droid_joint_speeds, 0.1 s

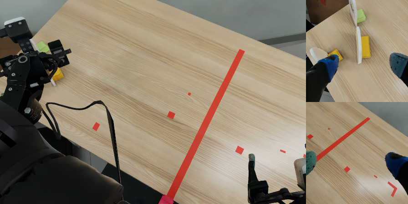R joints -38 30 12 121 13 31 -10, 246 -146 228, 76 48 -43, 60 -77 20, 95. L joints 14 -23 -29 92 -24 30 46, 220 453 149, 38 62 -69, 82 -57 -6, 71. Camera 44 14 675, 36 20 -91, 48 -88 0

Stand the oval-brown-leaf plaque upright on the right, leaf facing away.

[0.00, 0.00, 0.00, 0.00, 0.00, 0.00, 0.00, 0.00, -0.12, -0.01, 0.00, -0.15, 0.03, 0.05, 0.01, 0.26]
